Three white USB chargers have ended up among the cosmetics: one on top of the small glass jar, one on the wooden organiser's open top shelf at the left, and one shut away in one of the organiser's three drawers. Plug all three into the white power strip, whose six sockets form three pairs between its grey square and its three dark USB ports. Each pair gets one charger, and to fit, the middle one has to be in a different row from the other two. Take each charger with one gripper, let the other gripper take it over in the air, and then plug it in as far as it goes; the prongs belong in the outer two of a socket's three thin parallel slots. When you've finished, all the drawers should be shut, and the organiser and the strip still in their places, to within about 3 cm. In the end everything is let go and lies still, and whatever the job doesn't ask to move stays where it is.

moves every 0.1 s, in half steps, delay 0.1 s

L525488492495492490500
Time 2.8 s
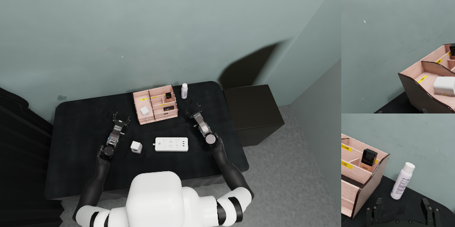C563 R526776404460509591585465541072e581753270 L416774390520507598590537478073e393752247

L552476483492486479500
L558474481496490480500
L556478483494488477500
L558476481490484475500
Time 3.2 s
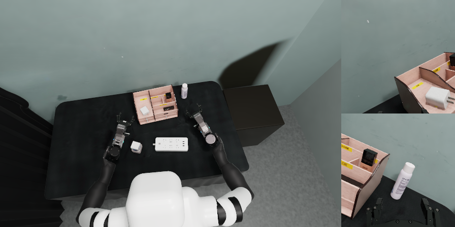C563 R526776404460509591585465541072e581753270 L424771387513510599596525485073e397755245

L556476483494490479500
L554486483488486481491
L558498481480480478491
L572502482478480478488
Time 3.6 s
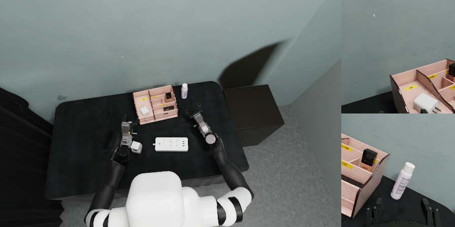C563 R526776404460509591585465541072e581753270 L434768384503518598599510495068e405760244

L564516486474480482492
L555528489471482487490
L547532494469482491493
L539538495470484493486
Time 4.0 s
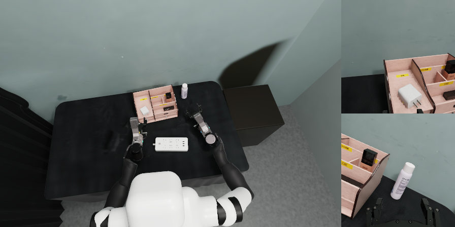C563 R526776404460509591585465541072e581753270 L444774381491538592600501509055e421765247

L532532499474488494489
L524530498478490494494e531498533
L514514501490494497500e502496526
L510512501492496499490
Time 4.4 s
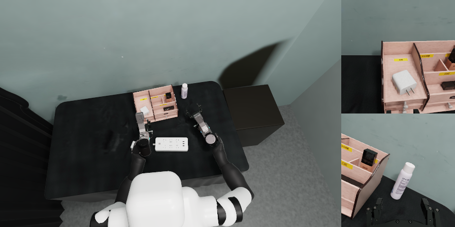C563 R526776404460509591585465541072e581753270 L450780380485553583598499518043e432766253

L508516499490494499490
L512516499488494499493
L510514499490494499500e496494526
L510512501492496497500e484492527
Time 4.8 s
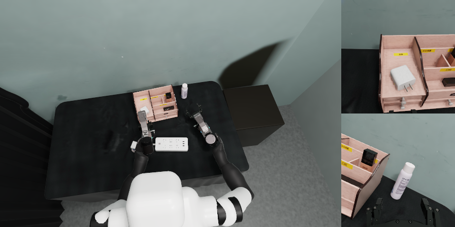C563 R526776404460509591585465541072e581753270 L452783380483559579598500522033e435765256

L506510503492498501500
L506512501492496499500
L506508501494496499500
L502504500e485496513
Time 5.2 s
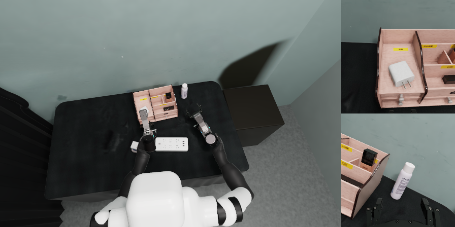C563 R526776404460509591585465541072e581753270 L453785380481564575597500524033e434764260

Le479496510
L496498502
hold
hold
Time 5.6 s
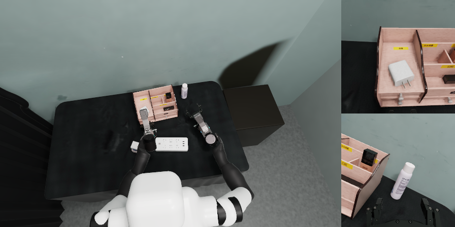C563 R526776404460509591585465541072e581753270 L454785380480564574597501525033e433764262

hold
hold
L496522522
L492540545
L488538545
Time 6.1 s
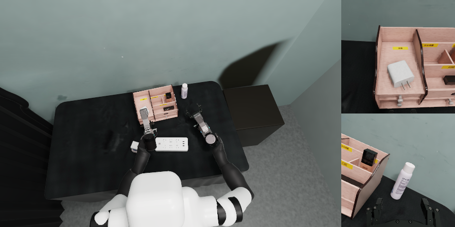C563 R526776404460509591585465541072e581753270 L454788382481564574597500525033e432763263

L491524533e471484534
L494518524e469484529
L491508515502502504468
L497502506500502500468
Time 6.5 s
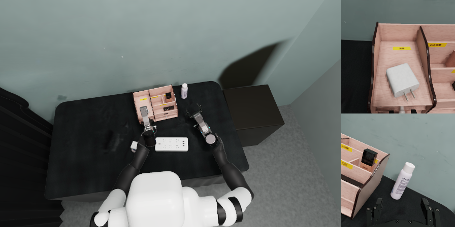C563 R526776404460509591585465541072e581753270 L452794388481564574597501525027e429761269

L500500500500500500480
L502498500500500500489
L502498500500500500489
L500498500500500500489
L503498490
L506498480
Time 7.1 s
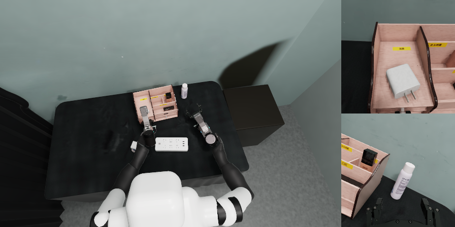C563 R526776404460509591585465541072e581753270 L452794388481564574597501524012e428761269

L512498455
L518498435
L515498449e483510466
L514498453e483506470
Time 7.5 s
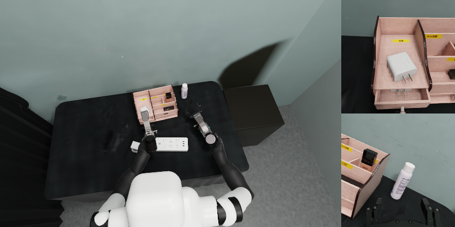C563 R526776404460509591585465541072e581753270 L454794380480565574597501525012e427763263

L514498451
L514498451
L509498471
L508498477
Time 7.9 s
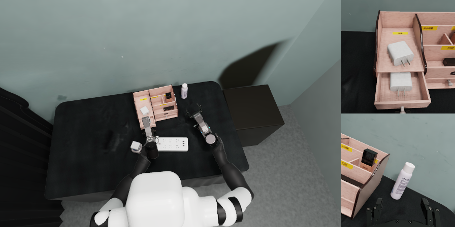C563 R526776404460509591585465541072e581753270 L456794371480565574597501525012e425764257

L508498475
L508498475
L508498479
L508498483
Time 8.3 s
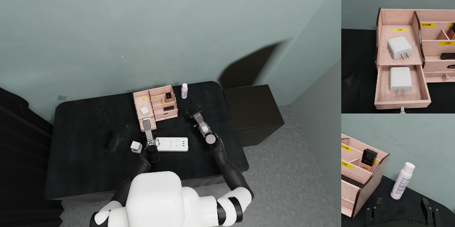C563 R526776404460509591585465541072e581753270 L457794366481565574597501525012e425765253

L505498484
L505498484
L505498484e512504479
L505498486e514504479
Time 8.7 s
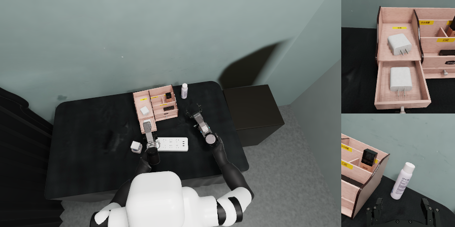C563 R526776404460509591585465541072e581753270 L458794363481564574597501525012e425765251

L505498492
hold
hold
hold
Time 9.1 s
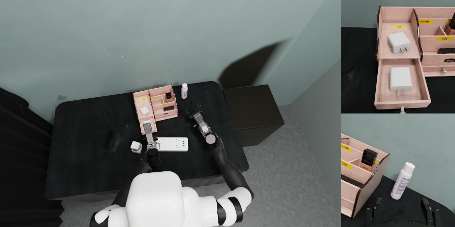C563 R526776404460509591585465541072e581753270 L458794362480564574597501525012e427766249

R494484481487498509500 L502498500500500498521
R487468461474496518500 L502498500500500498521
R484456452474494520500 L502470496502500500524
R486460455476494518500 L501444492504500502511
R491470469483496513500 L502444496504500500505
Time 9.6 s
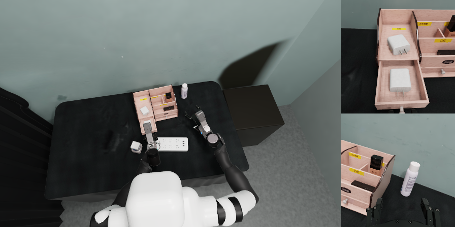C563 R524771397456519588586483547072e586751266 L459790362480564574597501524036e427766249

R491470469483496511500 L496468518508500501515
R489472467481496512500 L489482533512500501514e499498508
R491470469483496513500 L485488535512500503510e495498508
R495484484491498507500 L490498517
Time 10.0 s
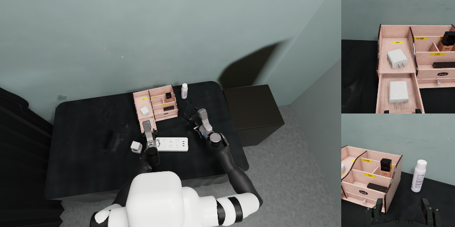C563 R521765391451527583586498551072e589749263 L459783365481559579597500524052e428766250

R497486486493498505500 L493500507
R495490484489498507500 L496500504
R497486486491498505500 L496502502
R497488488493498505500 L496502502
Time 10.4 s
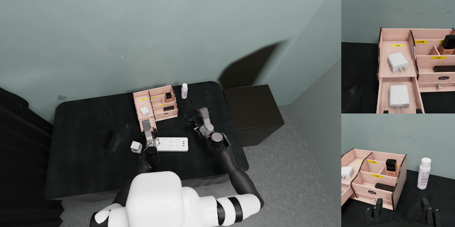C563 R520763388449530581585506552072e590749262 L458782367480557580597500524053e428766251

R497490488493498505500 L496502502
R497490488494498503500 L498502500
R499490488494498503500
R499492492494500503500
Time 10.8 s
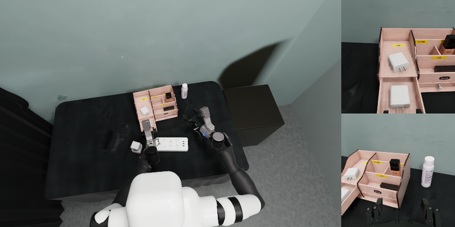C563 R520761385446532578584511553072e590748261 L458783367480557579597500524053e428766251

R500496496
hold
hold
hold
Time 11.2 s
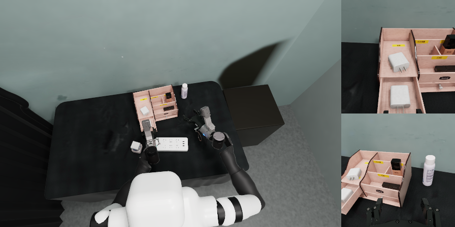C563 R519760384446533578584513553072e590748261 L458783367480557579597500524053e428766252

hold
R493494485487498509500 L497496508486500497500
R486490473474498516500 L497492514470500493500
R485484470472498516495 L494480524469500491500
R483482470470498517495 L496480526469498489500
R484480476474498516500 L496486518483498492500
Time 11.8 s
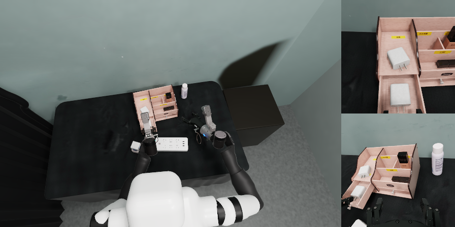C563 R517759378441541570581531550070e589750261 L457782369483573566597502523053e436765258

R488480481481500512500 L503488510e490492525
R491484485483500511500 Le471498513
R495488493491500507500 L496496502
R496490496493500505500e509492507
